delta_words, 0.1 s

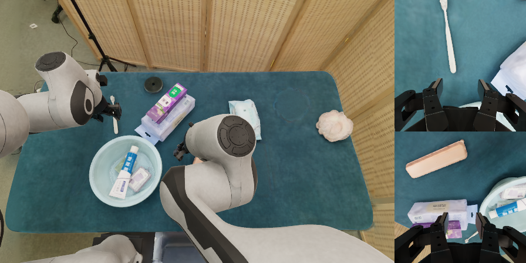R -31 626 215, -30 91 28, -69 0 -72, 42. L -329 724 343, 3 100 3, 100 -3 9, 54. Camera 854, 0 93 37, 100 0 0

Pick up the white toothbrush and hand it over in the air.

R tipaway 0 close 1 L left 25 down 32 away 47 tipnear 2 ccw 5 tipleft 1 open 1
